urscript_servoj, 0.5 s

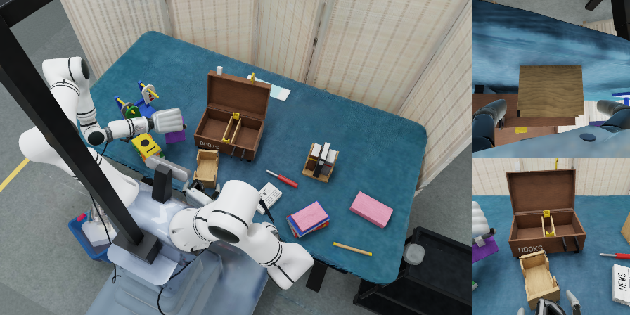R joints 3 -116 32 -66 -18 -54 -234, 227 -2 55, 81 31 -50, -35 94 1, 97, tips -5 69 144, -12 154 151, -15 87 76, -34 78 72, -51 80 66. L joints -56 -81 25 -103 66 80 69, 377 197 106, 35 12 -93, 55 -83 10, 17, tips 1 95 119, 21 114 147, 21 87 84, 37 78 73, 54 80 67. Camera -237 -341 1155, 48 22 -85, 42 -91 1
servoj([0.0575, -2.0187, 0.5601, -1.1527, -0.3203, -0.9470, -4.0910]) # right
rq_move(18) # right
set_thumb([-0.005, 0.069, 0.144]) # right
set_index([-0.012, 0.154, 0.151]) # right
set_middle([-0.015, 0.087, 0.076]) # right
set_ring([-0.034, 0.078, 0.072]) # right
set_little([-0.051, 0.080, 0.066]) # right
servoj([-0.9851, -1.4084, 0.4374, -1.7926, 1.1485, 1.3910, 1.2074]) # left
rq_move(213) # left
set_thumb([0.001, 0.095, 0.119]) # left
set_index([0.021, 0.114, 0.147]) # left
set_middle([0.021, 0.087, 0.084]) # left
set_ring([0.037, 0.078, 0.073]) # left
set_little([0.054, 0.080, 0.067]) # left

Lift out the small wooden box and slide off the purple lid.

servoj([0.0058, -1.9755, 0.5328, -1.2327, -0.3324, -0.9248, -4.0981]) # right
rq_move(0) # right
set_index([-0.012, 0.154, 0.152]) # right
set_ring([-0.034, 0.079, 0.072]) # right
servoj([-0.9665, -1.5353, 0.4044, -1.5464, 1.0719, 1.2791, 1.1161]) # left
rq_move(255) # left
set_thumb([0.001, 0.094, 0.119]) # left
